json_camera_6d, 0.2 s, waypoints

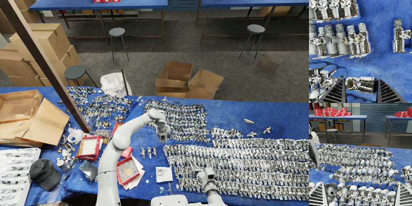R 300 372 1107, -5 -49 87, 100 -7 2, 119. L 82 272 1302, 14 52 84, -99 9 11, 54. Camera 1301, -3 -63 -77
{"right": {"position": [0.300, 0.372, 1.107], "rotation": [-0.049, -0.869, -0.492, 0.997, -0.069, 0.023], "gripper": 0.119}, "left": {"position": [0.082, 0.272, 1.302], "rotation": [0.017, 0.848, -0.530, -0.990, 0.089, 0.111], "gripper": 0.054}}

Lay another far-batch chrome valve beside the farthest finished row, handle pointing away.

{"right": {"position": [0.300, 0.372, 1.107], "rotation": [-0.049, -0.869, -0.492, 0.997, -0.069, 0.023], "gripper": 0.119}, "left": {"position": [0.074, 0.283, 1.295], "rotation": [-0.169, 0.831, -0.530, -0.977, -0.072, 0.199], "gripper": 0.035}}
